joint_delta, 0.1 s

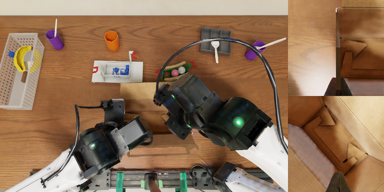R joints 46 71 75 -70 -4 -5, 189 -48 242, 23 33 -92, 78 -62 -3, 0. L joints -59 63 56 -67 -26 -57, 173 112 183, 50 4 -87, 5 -100 -1, 3. Camera 61 33 788, 33 -1 -94, 0 -100 1

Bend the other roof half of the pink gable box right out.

R557410404543521531500 L500500500500500500497
